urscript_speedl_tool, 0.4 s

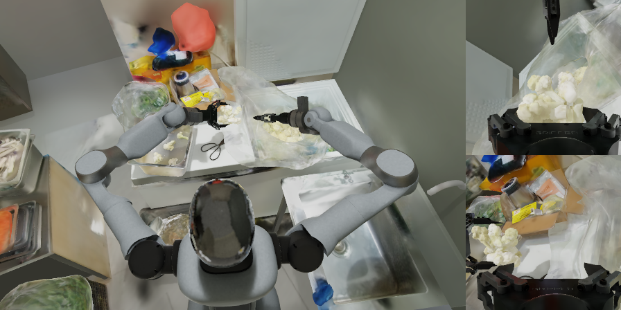R 116 943 836, -67 53 52, 74 49 46, 102. L -32 947 856, 75 48 46, -3 72 -69, 89. Camera 1185, -1 83 55, 100 2 0

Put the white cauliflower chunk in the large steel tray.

speedl(in_tool([-0.029, 0.262, 0.014, -0.97, -0.28, 0.34]), a=5) # right
rq_move(0) # right
speedl(in_tool([-0.124, 0.046, -0.249, -0.35, -0.20, -0.07]), a=5) # left
rq_move(134) # left
